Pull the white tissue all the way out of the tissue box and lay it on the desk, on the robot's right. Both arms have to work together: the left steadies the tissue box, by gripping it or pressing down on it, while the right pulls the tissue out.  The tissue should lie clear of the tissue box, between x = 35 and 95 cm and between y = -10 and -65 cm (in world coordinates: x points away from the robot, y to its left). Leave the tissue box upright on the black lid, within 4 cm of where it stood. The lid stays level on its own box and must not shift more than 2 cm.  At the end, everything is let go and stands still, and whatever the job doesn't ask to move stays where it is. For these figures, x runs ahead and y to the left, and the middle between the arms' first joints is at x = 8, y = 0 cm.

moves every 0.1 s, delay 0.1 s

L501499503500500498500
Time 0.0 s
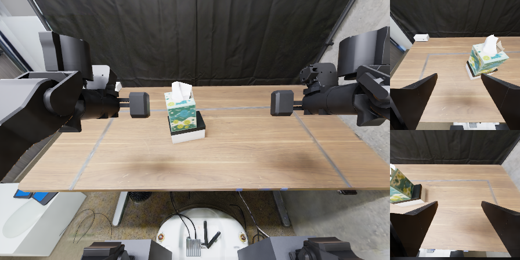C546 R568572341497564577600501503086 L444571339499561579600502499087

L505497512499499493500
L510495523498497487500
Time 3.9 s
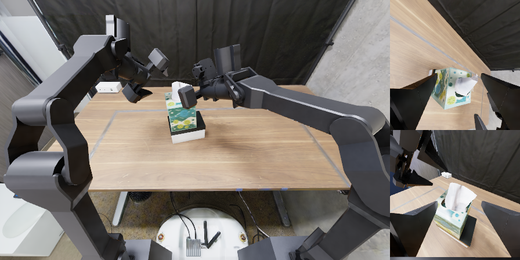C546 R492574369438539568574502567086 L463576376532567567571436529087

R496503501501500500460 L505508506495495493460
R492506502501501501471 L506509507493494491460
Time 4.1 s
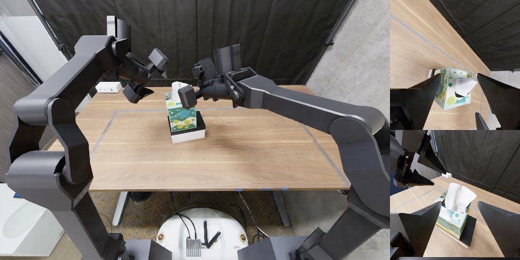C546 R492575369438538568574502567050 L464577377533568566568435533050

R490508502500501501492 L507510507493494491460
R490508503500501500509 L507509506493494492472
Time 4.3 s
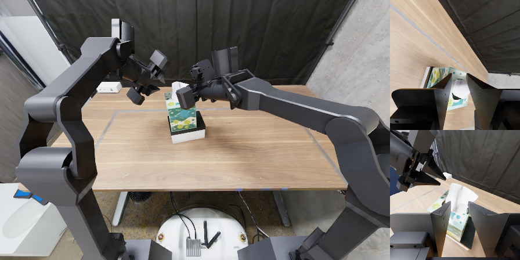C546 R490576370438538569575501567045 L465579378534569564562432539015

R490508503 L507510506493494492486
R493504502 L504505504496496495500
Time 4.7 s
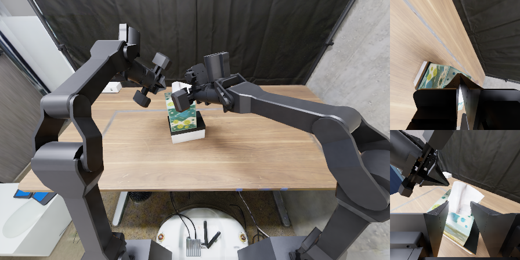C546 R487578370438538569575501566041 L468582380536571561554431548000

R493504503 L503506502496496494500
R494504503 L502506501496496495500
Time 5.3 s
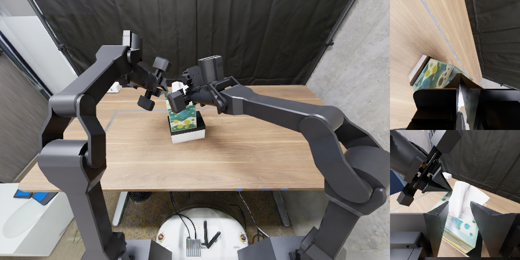C546 R483581372439537570575501566041 L469587380538572558542431559000

R496502504 L500505500
R496502504500501501500 L500506500
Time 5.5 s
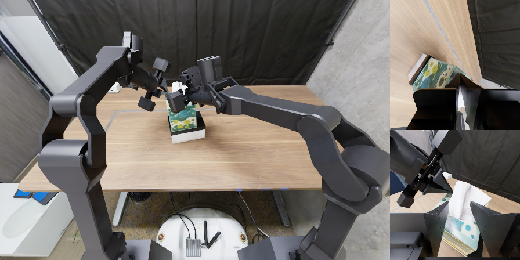C546 R483581373439537570575501566041 L469588380539572557542431559000

R497502504 L500504500
R497502502 L500503500
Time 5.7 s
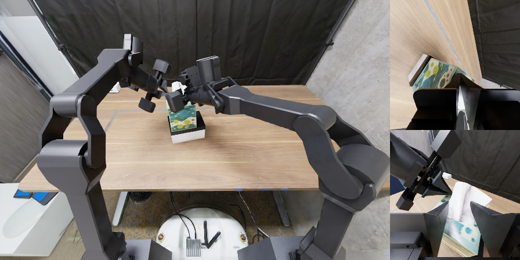C546 R482581374439536571576501565041 L469589380539572558542430558000

R497502502 L500504500
R497502503 L500504500
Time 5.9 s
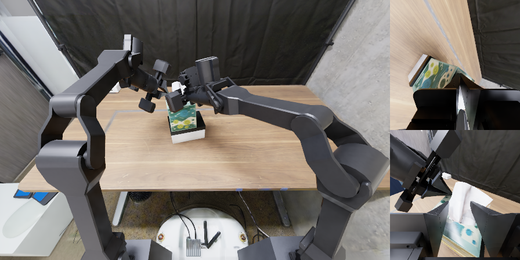C546 R482581374439536571576501565041 L469589380539571558541430558000

R497502503 L499504500
R497502504 L499505500
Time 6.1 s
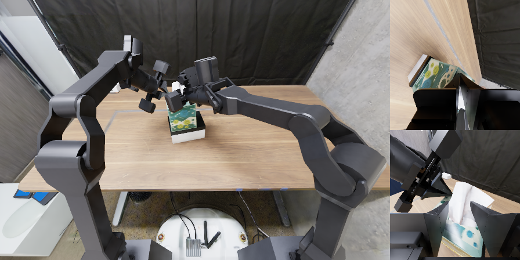C546 R481582375439536571576501565041 L469589381539571558541430558000

R497503504 L500506499
R497502503501501500500 L500505499
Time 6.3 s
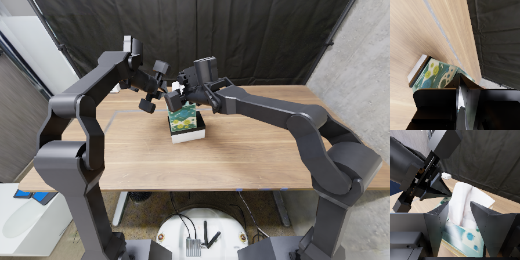C546 R480582376439536571576501565041 L469589381539571559541429557000

R497501502 L500505500
R498502503 L500505500
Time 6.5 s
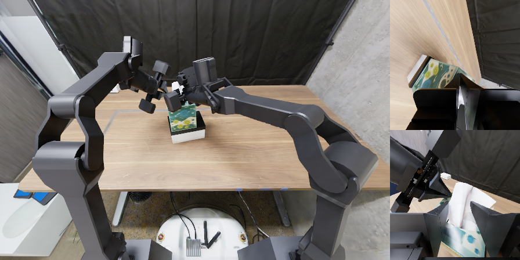C546 R480582376440535572577500564041 L469589381539571559541429557000

R498502504 L500504500
R498502503 L500504500
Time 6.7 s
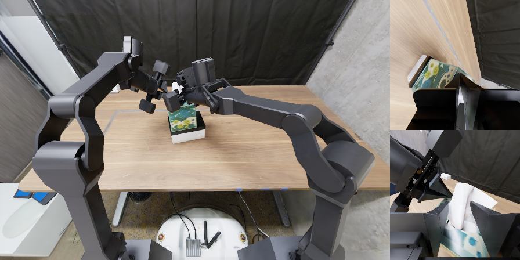C546 R479583377440535572577500564041 L469589381539571559541429557000

R498501501500500501460 L500504500
R500501500500500501460 L500504500
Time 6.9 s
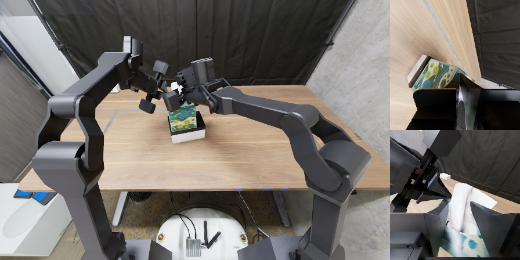C546 R479583377440535572577500564027 L469589381539571559541429557000

R500502500500500500473 L500504500
R499500500500500500476 L500504500
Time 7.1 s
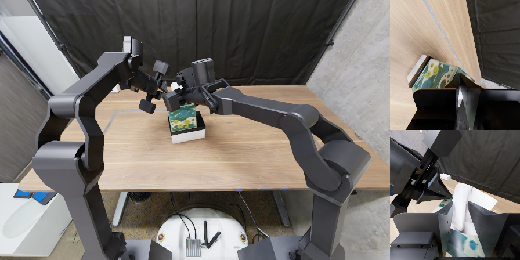C546 R479583377440535572577501564024 L469589381539571559541429557000

R500501500499500500476 L500504500
R500501500499500500476 L500504500
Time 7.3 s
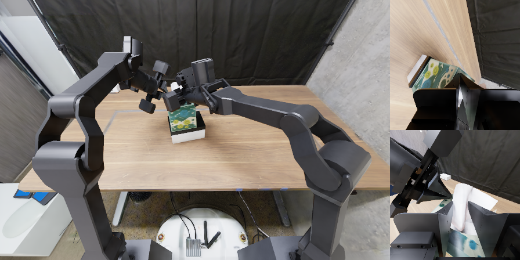C546 R479583377440535572577501564024 L469589381539571559541429557000

L500504500
L500504500
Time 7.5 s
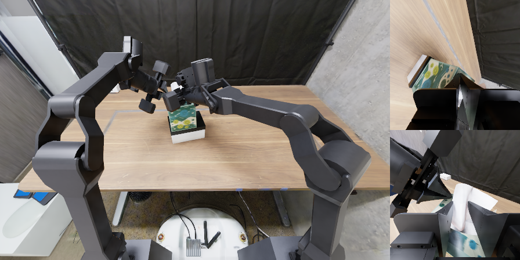C546 R479583377440535572577501564024 L469589381539571559541429557000

L500504500
L500504500
L500504500
L500504499
L500504500
L500505500
L500504499
L500504500
L500504500
L500504500
L500504500
L500504500
R501494499501500500490 L500504499
R503487499 L500504500
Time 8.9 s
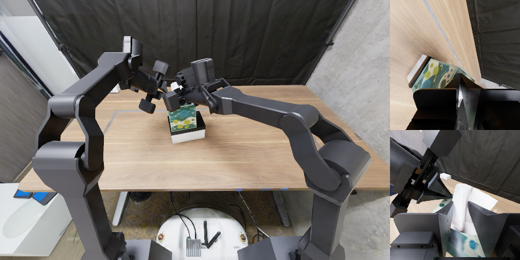C546 R479583377440535571577501564024 L469589381539570559541429557000

R505475498502501502490 L500504500
R508465497503502503490 L500504499
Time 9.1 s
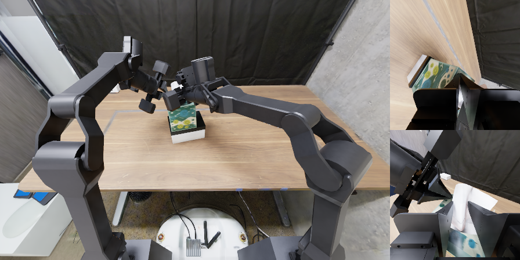C546 R480580377440535572577501564024 L469589381539570559541429557000

R511455495504502503490 L500504500
R514449494505502503490 L500505500
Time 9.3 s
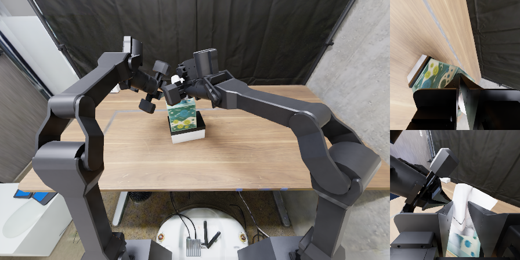C546 R481572376440532573577501563024 L469589381539570559541429557000

R518448493505502504490 L500504499
R521449491505502504490 L500504500
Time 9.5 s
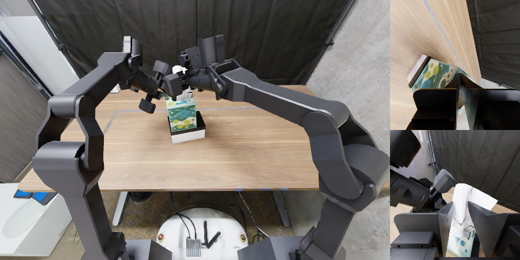C546 R485561375440528575578501562024 L469589381539570559541429557000

R525452489505502504490 L500505500
R527456487505502503490 L500504500
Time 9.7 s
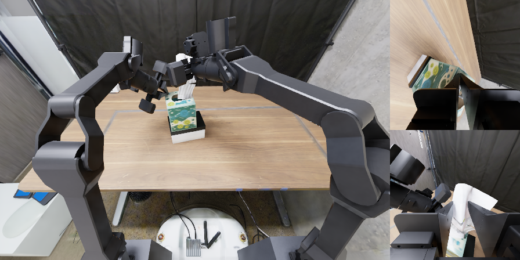C546 R489551374441524577580501561024 L469589381539570559541429557000

R526462488504502503490 L500504500
R523467489503502503490 L500504500
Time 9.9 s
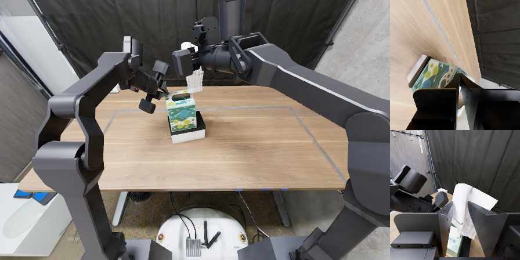C546 R495543371442520579580500559024 L469589381539570559541429557000

R513482494 L500504500
R505494498 L500504500
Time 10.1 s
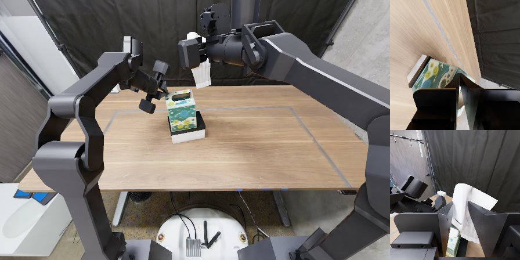C546 R498539370443518580581501558024 L469589381539570559541429557000

L500504500
L500504500
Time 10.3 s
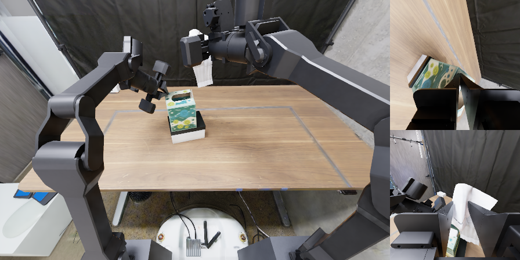C546 R498539370442519580581501558024 L469589381539570559541429557000

L500504500
L500504500
L500504500
L500504500
L500504500
R508511506497502498490 L500504500
R531541519490507492490 L500504500
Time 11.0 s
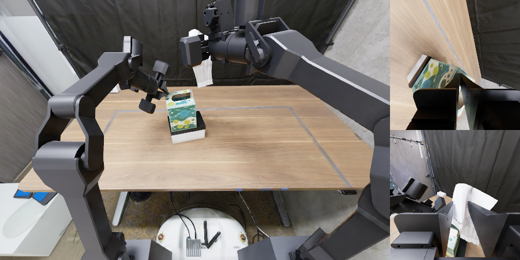C546 R499540370443519580581501558024 L469589381539570559541429557000

R564578531479514486490 L500504499
R595608531469520482490 L500504500
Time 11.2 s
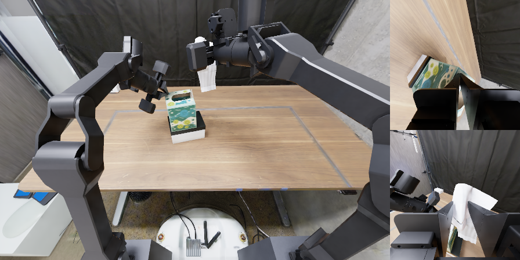C546 R510553376452534581586501551024 L469589381539570559541429557000

R613621514463522482490 L500505500
R617616491461521484490 L500504500
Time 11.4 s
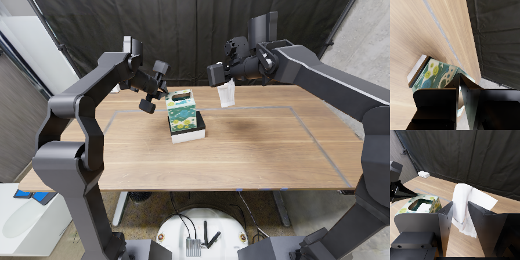C546 R533577380470559575593501537024 L469589381539570559541429557000

R607600472463519489490 L500504499
R583575465469515493490 L500504500
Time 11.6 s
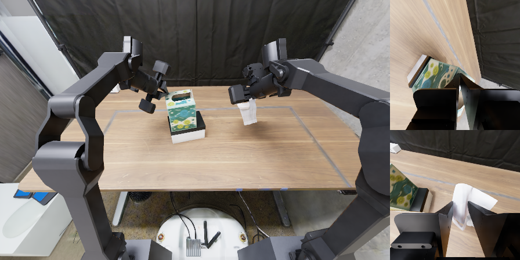C546 R556598374486579559597500523024 L469589381539570559541429557000

R550545472480510497490 L500505500
R519517487492504499490 L500504500
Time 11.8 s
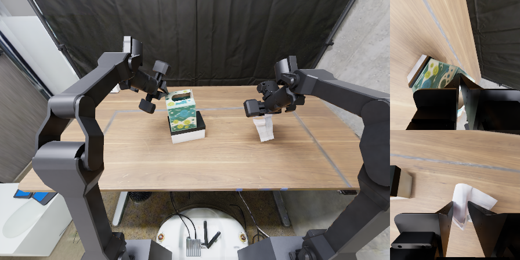C546 R568609367492588546599501515024 L469589381539570559541429557000

R503503498 L500504499
L500504500
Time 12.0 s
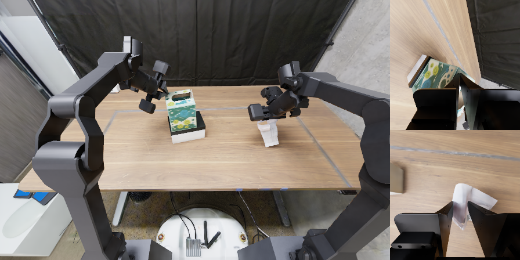C546 R568609366492589545599501515024 L469589381539570559541429557000

L500505500
L500504500
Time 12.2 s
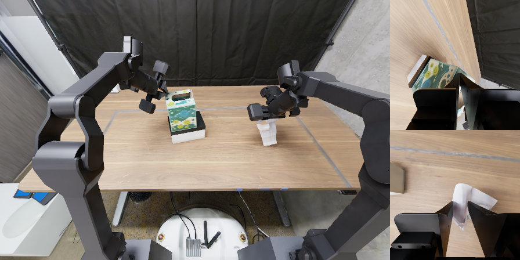C546 R568609367492589546599501515024 L469589381539570559541429557000

L500504499
L500504500
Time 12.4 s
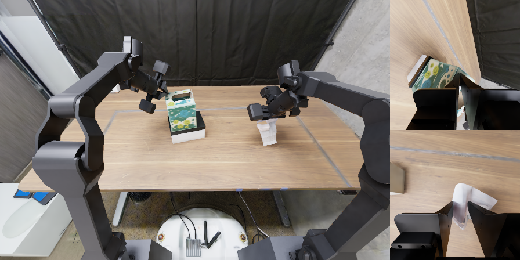C546 R568609367492589546599501515023 L469589381539570559541429557000

L500505500
L500504500
R499505503 L500500499
R497509506499500500490 L500495500
R496512507497499500490 L500491500
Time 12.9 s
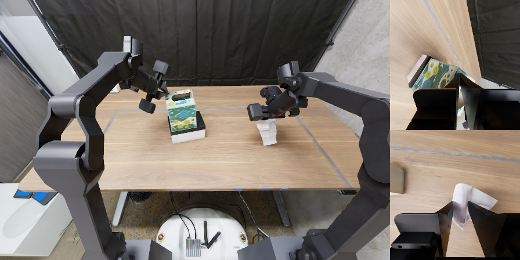C546 R568611368492589545599501515023 L469589380539571558541430558000

R495511508 L500489500
R496511508498500499490 L499487500
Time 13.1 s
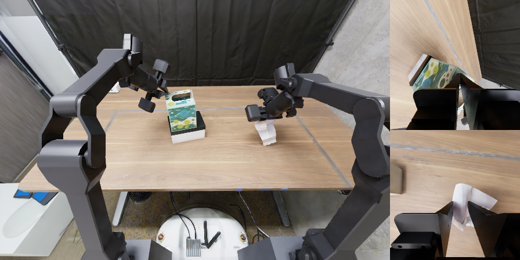C546 R567613369492590543599502516023 L469587380539572558541430559000

R496511508498500499490 L500487500
R496511508498499499490 L500487499500500500540
